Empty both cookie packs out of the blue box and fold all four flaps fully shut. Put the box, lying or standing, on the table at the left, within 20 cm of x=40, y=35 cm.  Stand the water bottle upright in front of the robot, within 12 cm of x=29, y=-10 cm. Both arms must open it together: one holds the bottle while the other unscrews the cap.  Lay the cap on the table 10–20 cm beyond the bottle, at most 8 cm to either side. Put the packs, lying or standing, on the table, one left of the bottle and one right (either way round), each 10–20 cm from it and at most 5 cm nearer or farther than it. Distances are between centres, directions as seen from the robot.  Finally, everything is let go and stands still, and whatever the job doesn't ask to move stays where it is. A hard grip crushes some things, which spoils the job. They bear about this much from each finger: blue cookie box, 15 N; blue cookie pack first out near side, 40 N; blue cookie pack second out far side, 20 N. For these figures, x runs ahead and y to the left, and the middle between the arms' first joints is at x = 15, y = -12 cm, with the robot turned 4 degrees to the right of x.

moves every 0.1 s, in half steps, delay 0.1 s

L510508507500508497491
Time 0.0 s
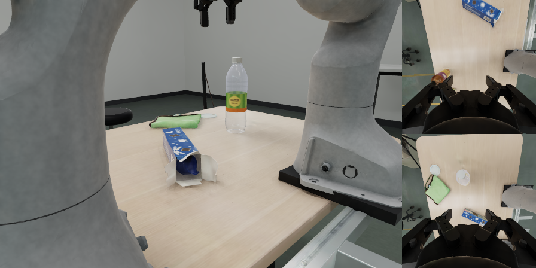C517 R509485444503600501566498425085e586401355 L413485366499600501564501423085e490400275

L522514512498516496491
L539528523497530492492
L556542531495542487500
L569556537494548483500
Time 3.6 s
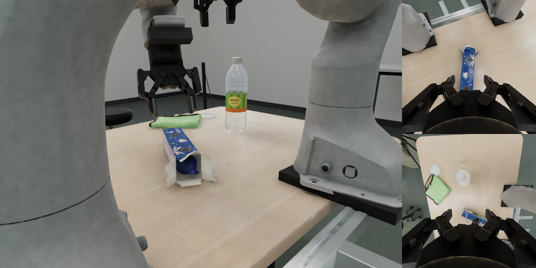C517 R509485444503600501566498425085e586401355 L484533406514590460406500467076e467401339

L509520508494516500500
L507518507494514500500
L506518505494514500500
L502514504494510500500
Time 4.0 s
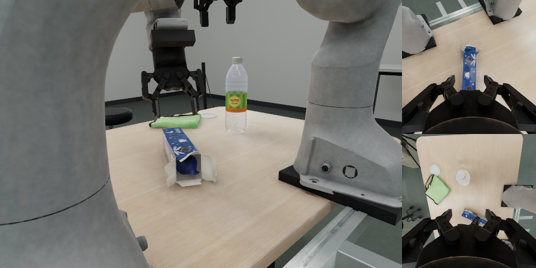C517 R509485444503600501566498425085e586401355 L486535407513590458404500471076e467402340

L497512503494508500500
L496510502494508500500
L496508502496508502500
L496508502496506502500
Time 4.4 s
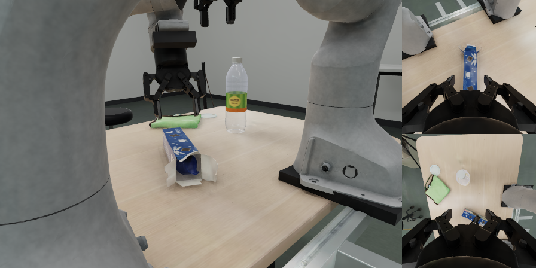C517 R509485444503600501566498425085e586401355 L487535407513590458404501473076e467403342

L496510502496506502500
L497510500496506502500
L496510499496506502500
L496510499496506502500
L496510499496506502500
L496510499496506502500
L496510499496506502500
L499508501497504500500
L500506503
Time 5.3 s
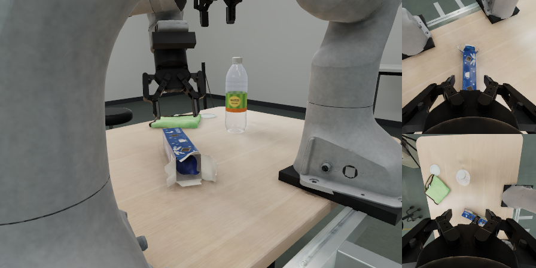C517 R509485444503600501566498425085e586401355 L486536407511590457403500474076e467403342

L500504503
hold
hold
hold
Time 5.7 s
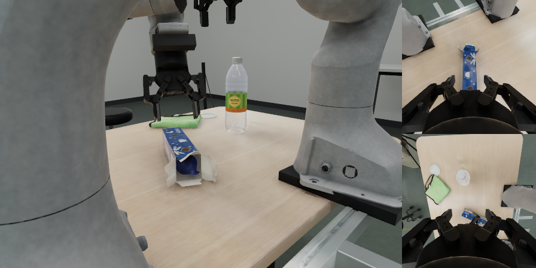C517 R509485444503600501566498425085e586401355 L486536407511589456403500475076e467404343

hold
L503518491
L504538481
L506556473
L507568469
L507562469
L505554472
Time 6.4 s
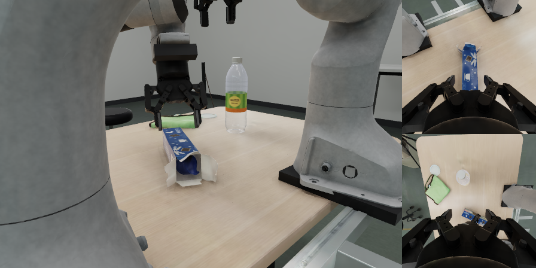C517 R509485444503600501566498425085e586401355 L487543405511589455403500475076e467405346

L503542476
L502534480
L499524483
L501520484
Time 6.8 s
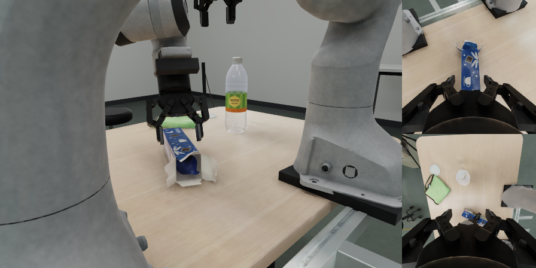C517 R509485444503600501566498425085e586401355 L488549402512588454403500476076e467407349

L501520484504498501500
L501522484
L500520486
L500520486
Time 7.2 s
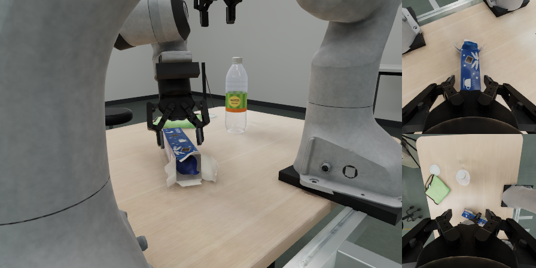C517 R509485444503600501566498425085e586401355 L488551401512588454403500476076e467408349

L501520487
L501516487
L501512490
L500508492
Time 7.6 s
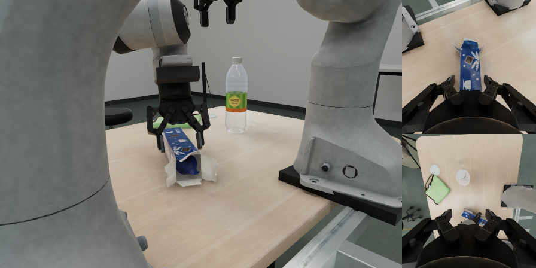C517 R509485444503600501566498425085e586401355 L488553400512588454403500476076e467408350

L500506492
L498506493
L498506493
L498506493
L498506493
L498506493
L498504490
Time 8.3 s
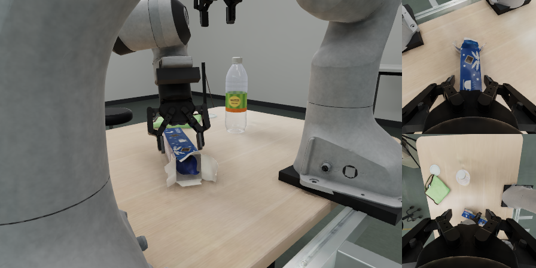C517 R509485444503600501566498425085e586401355 L488553400512589455403500475076e467408350

L500500492
L500496494
L500494497
L500492500
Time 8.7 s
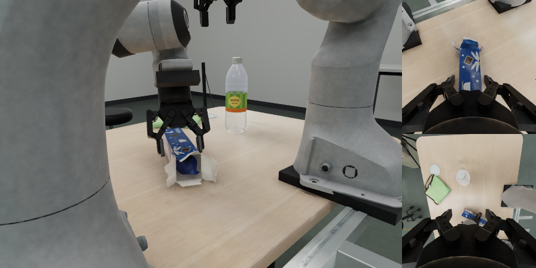C517 R509485444503600501566498425085e586401355 L488554399512589456403500475076e467408350

L500492500
L500492500
L500492500
L500492500
L500492500
L499492499
L500492497
L500492497
L500492497
L500492497
L500494497
L500494497
L500496497
L500496497
hold
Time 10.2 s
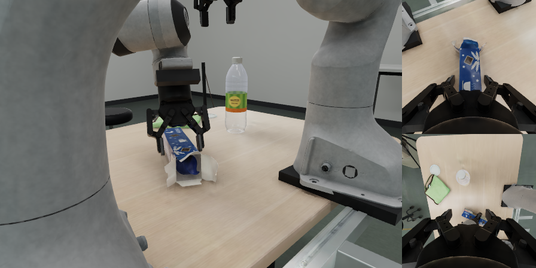C517 R509485444503600501566498425085e586401355 L488554399511589456403500475076e467408350

hold
L500498497500498500471
L500498497500498500471
L500498497500498500474
L501500499500498500490
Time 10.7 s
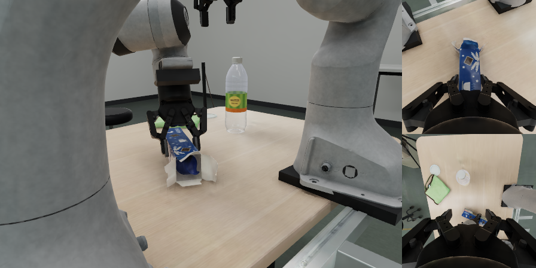C517 R509485444503600501566498425085e586401355 L488554399511589456403500475052e467408349

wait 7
L500476500
L500454500
L486440498
L473430491500496500500
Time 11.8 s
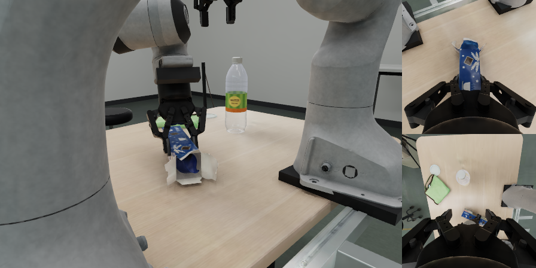C517 R509485444503600501566498425085e586401355 L488552400511590457403500474047e467407348

L446444482503490500500
L421460476504486501500
L414478472506486500500
L407488470506486500500
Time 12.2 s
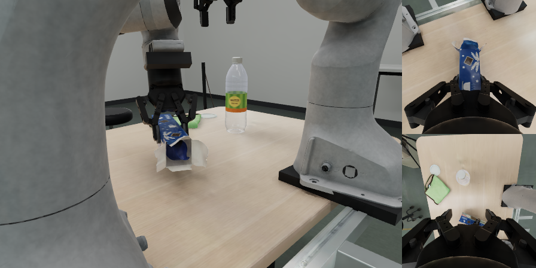C517 R509485444503600501566498425085e586401355 L481545398511591459405498470047e466402341

L406492475508488500500
L404494476508488500500
L426492483507492498500
L426492483508492500500
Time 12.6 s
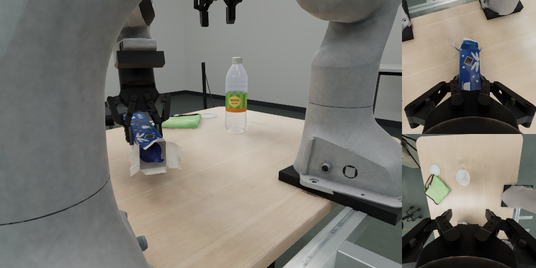C517 R509485444503600501566498425085e586401355 L468544395513592463408498461047e463400336

L420490483508492500500
L410490482510492501500
L427490484508496500500
L429490485507496501500
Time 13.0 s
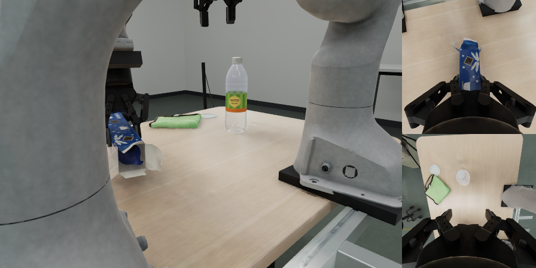C517 R509485444503600501566498425085e586401355 L457544392515594468411499455047e461398332

L436492486507498501500
L439492486506498503500
L452494490
L454492490504502501500
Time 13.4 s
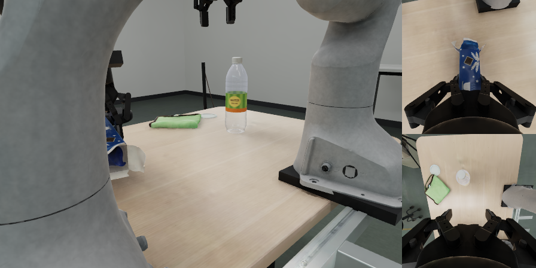C517 R509485444503600501566498425085e586401355 L449544390516595472413499450047e460398330

L459492491
L460492493504502501500
L463494493
L466494493
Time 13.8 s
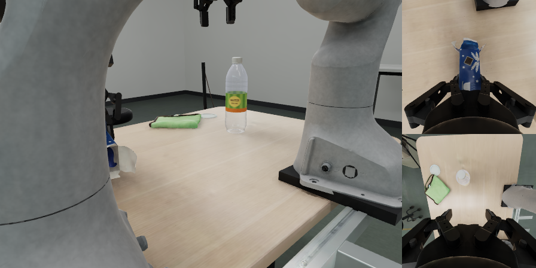C517 R509485444503600501566498425085e586401355 L445544390516595473415500448047e459397329

L466494493
L466494493503504503500
L472494495
L472492495
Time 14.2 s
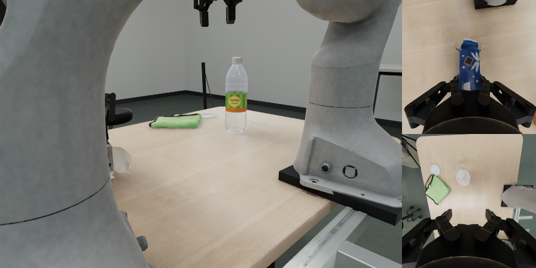C517 R509485444503600501566498425085e586401355 L442544389516595475416500446047e458397328

L473492494
L474492495501506501500
L477492495501506501500
L480494495500506500500
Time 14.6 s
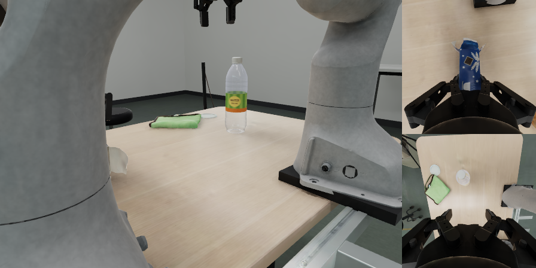C517 R509485444503600501566498425085e586401355 L440544389516596475416500446047e458397328

L483494495500508500500
L484494496500508500500
L484494496500508500500
L484494496500508500500
L484494496500508500500
L484494496500506500500
L484494496500506500500
L484494496500506500500
L484494496500506500500
L484494496500506500500
L484494496500506500500
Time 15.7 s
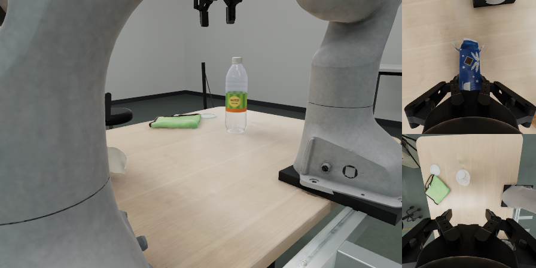C517 R509485444503600501566498425085e586401355 L440544389516596475416500446047e458397328

L489494498
L496496499
hold
hold
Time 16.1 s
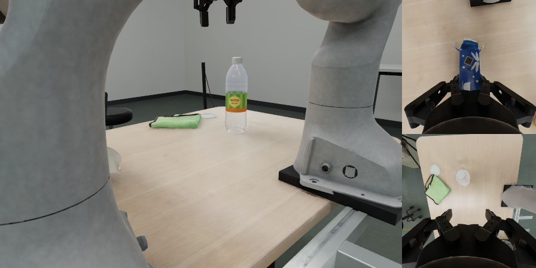C517 R509485444503600501566498425085e586401355 L438543388515596476415500448047e458397327

hold
L501498496504502504500
L504498493512502508500
L507500490519500512500
L511500486525498515500
L514498485523498513500
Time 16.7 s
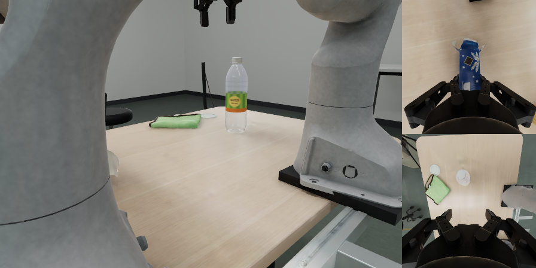C517 R509485444503600501566498425085e586401355 L437544388512597481414500448047e459396325

L515494487519498512500
L515492490517498514500
L514490494520496513500
L515490495519496512500
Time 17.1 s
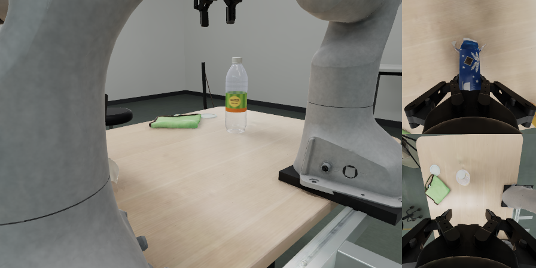C517 R509485444503600501566498425085e586401355 L438543386506599490414500449047e461394319

L515492495517496511500
L513492495512496508500
L510494501506496505500
L509494503503496503500
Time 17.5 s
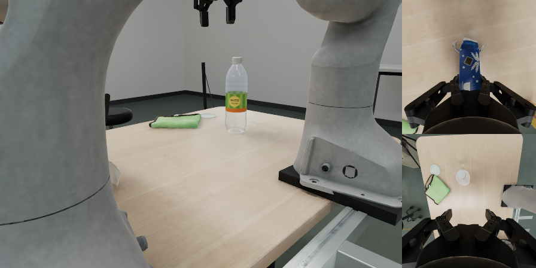C517 R509485444503600501566498425085e586401355 L439543384501600497414500450047e463393315

L507496507503494503500
L507498507
L507498507
L507500507
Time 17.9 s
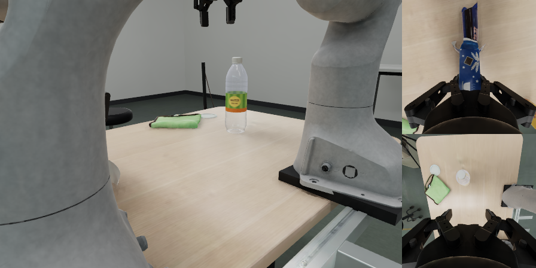C517 R509485444503600501566498425085e586401355 L439542384501600498414500449047e463393314

L507500504
L507500504
L507500504
L507500504
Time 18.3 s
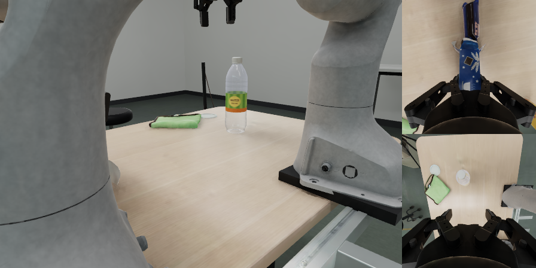C517 R509485444503600501566498425085e586401355 L439542384501600498414500449047e463393314

L507500504
L507500504
L506500503
L503498503
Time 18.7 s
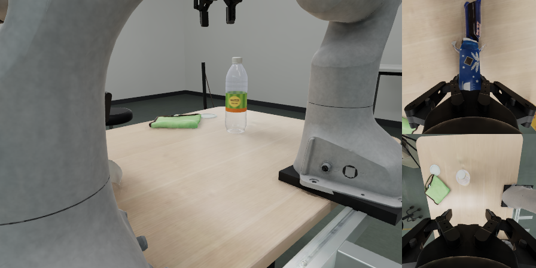C517 R509485444503600501566498425085e586401355 L440542385500600499415499448047e463393314

hold
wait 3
L497506503493502496500
L496512504487502491500
L493522507474502484500
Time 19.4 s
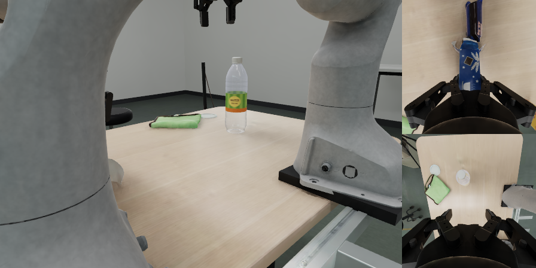C517 R509485444503600501566498425085e586401355 L440542385500600498415499447047e463393314

L489532514467502477500
L484542526462500473500
L483554533459500470500
L484564534459500467500
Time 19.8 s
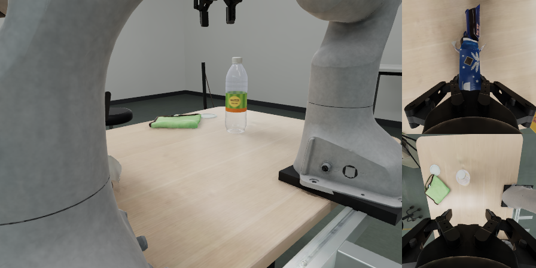C517 R509485444503600501566498425085e586401355 L440542383506599485415497448047e462394318

L487568534459500467500
L492564529468498470500
L497556524475498474500
L506546508484498479500
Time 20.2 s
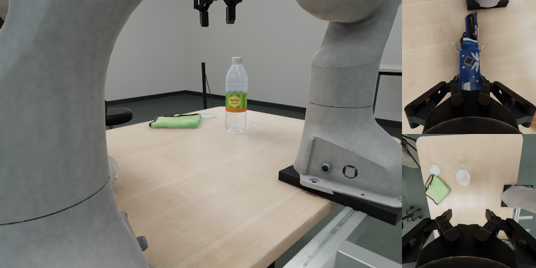C517 R509485444503600501566498425085e586401355 L438547385515593468414496448047e456399331

L513534495490498482500
L518526490494498483500
L518520487495498485500
L519520485497498486500
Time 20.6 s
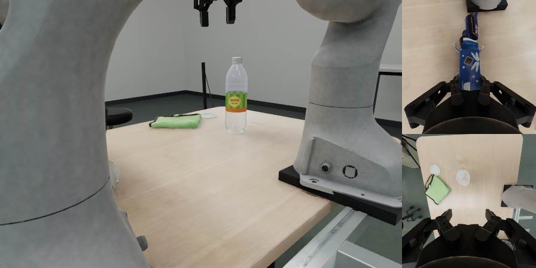C517 R509485444503600501566498425085e586401355 L438550384517591463414495448047e454401336

L521520484497498486500
L522518482497498486500
L521518484498498487500
L521516487498498487500
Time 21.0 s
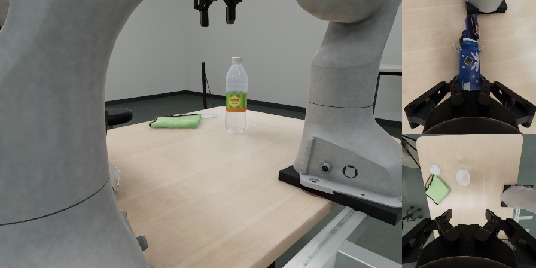C517 R509485444503600501566498425085e586401355 L439551382518590461414495448047e454401336

L518514492501498487500
L516512498501498487500
L514510502501498487500
L513510504502498489500
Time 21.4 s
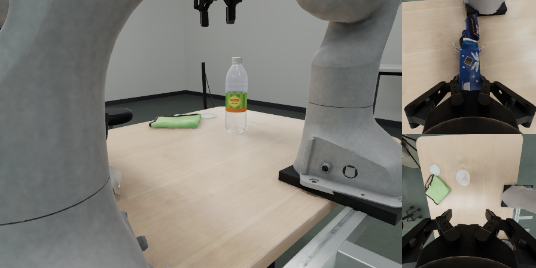C517 R509485444503600501566498425085e586401355 L440552380519590460414495448047e454401336

L513510504502498489500
L513510504502498489500
L513510504502498489500
L513510504502498489500
L510510501501498490500
L506510500500500494500
L503510500
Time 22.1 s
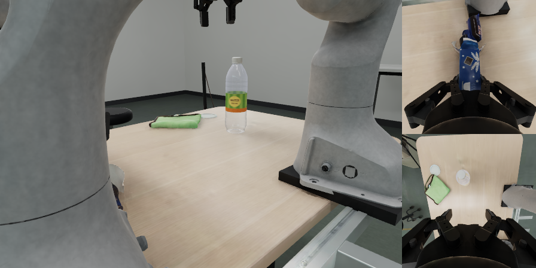C517 R509485444503600501566498425085e586401355 L441552381522590462415499448047e454401336

L501510501
L501510501
L501510501
L501510501
L501510501
L501508501
L500508503
L499506504
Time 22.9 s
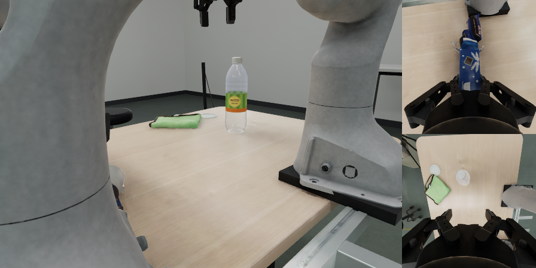C517 R509485444503600501566498425085e586401355 L442552380523589461414499448047e453401337

L497504506
L499504507
L499502507
L511502521500490500500
L524500536500482500500
L541500552500472500500
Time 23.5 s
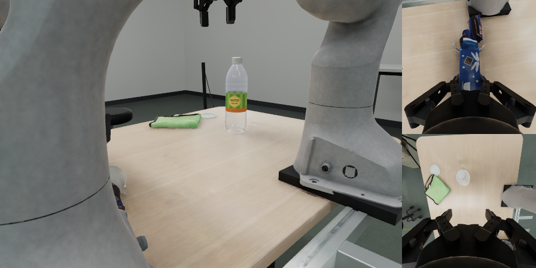C517 R509485444503600501566498425085e586401355 L442553380524589461415500448047e453402337

L552498562500466503500
L564500566499464504500
L573502563497462503500
L583502558497462503500
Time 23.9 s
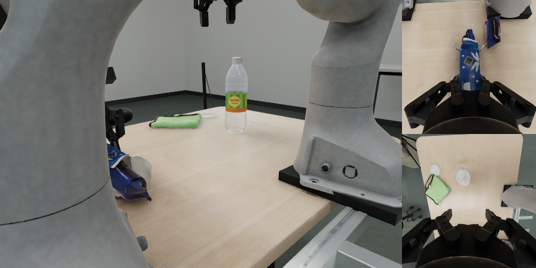C517 R509485444503600501566498425085e586401355 L451552387531589467425502434047e454402338

L587504554497464503500
L571504544497470503500
L572504543497470503500
L575502543497468503500
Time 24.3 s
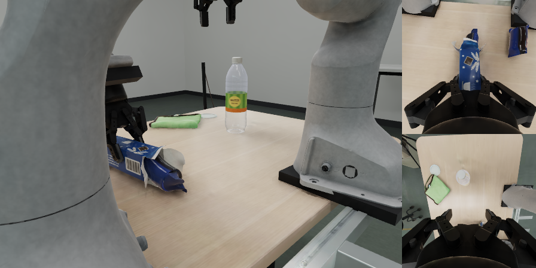C517 R509485444503600501566498425085e586401355 L463552394536589472437502422047e457402340

L565502539497472503500
L571502542497472503500
L578502543497468503500
L568504539497472503500
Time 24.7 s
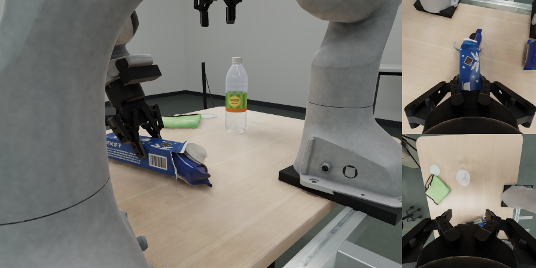C517 R509485444503600501566498425085e586401355 L474552398540589477449501414047e459403341

L565502536497474503500
L559498533497476503500
L545496528502482510500
L535492522505488515500
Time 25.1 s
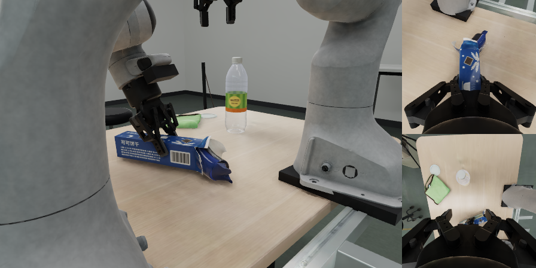C517 R509485444503600501566498425085e586401355 L483552402542589482459501409047e461403342

L532482513509492528500
L531472505513496539500
L531458493517498549500
L531444485520500555500
